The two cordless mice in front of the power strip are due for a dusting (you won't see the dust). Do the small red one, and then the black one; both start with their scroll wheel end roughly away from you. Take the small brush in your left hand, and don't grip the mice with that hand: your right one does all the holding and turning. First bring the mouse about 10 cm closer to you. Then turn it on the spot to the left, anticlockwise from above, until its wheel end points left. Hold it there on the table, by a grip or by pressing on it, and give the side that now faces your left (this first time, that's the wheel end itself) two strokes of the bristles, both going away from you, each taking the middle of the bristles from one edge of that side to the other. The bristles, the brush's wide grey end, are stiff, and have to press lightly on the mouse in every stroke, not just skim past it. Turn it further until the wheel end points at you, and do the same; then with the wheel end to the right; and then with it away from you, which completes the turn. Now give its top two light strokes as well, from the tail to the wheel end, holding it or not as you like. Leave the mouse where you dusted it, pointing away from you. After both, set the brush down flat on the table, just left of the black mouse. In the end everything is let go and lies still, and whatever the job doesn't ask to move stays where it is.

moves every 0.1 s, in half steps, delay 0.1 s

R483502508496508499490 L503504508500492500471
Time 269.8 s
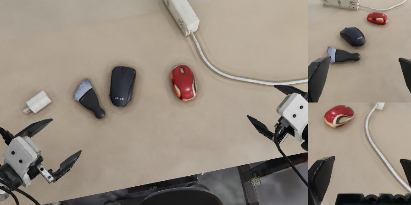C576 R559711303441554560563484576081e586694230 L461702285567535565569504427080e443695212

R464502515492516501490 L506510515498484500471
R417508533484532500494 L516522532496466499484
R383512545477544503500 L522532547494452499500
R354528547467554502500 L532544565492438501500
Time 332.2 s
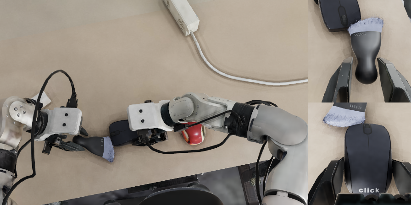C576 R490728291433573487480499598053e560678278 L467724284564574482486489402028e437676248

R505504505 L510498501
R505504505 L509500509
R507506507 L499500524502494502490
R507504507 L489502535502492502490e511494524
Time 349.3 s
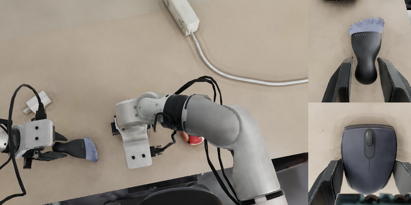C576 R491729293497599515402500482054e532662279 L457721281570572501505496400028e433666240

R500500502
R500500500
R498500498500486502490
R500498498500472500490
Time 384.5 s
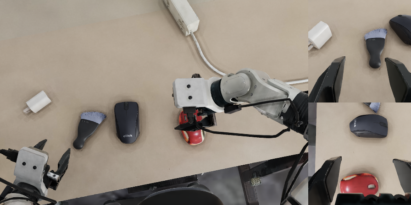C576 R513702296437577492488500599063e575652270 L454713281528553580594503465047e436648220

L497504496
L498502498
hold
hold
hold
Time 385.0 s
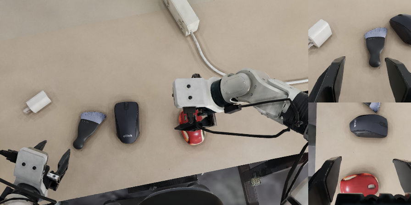C576 R513702296437577492488500599063e575652270 L454713281528553580594502466047e436648220

hold
hold
hold
hold
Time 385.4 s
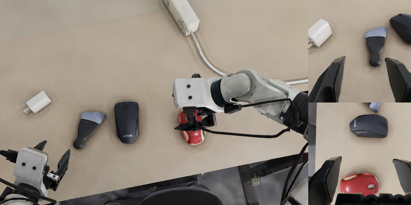C576 R513702296437577492488500599063e575652270 L454713281528553580594502466047e436648220

hold
hold
hold
hold
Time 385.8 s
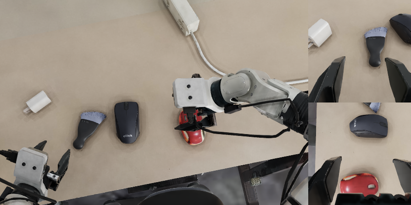C576 R513702296437577492488500599063e575652270 L454713281528553580594502466047e436648220

hold
hold
hold
hold
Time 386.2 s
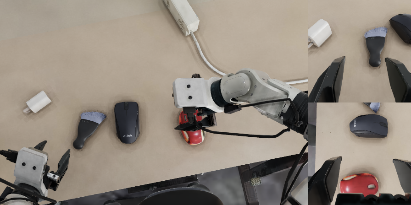C576 R513702296437577492488500599063e575652270 L454713281528553580594502466047e436648220

done
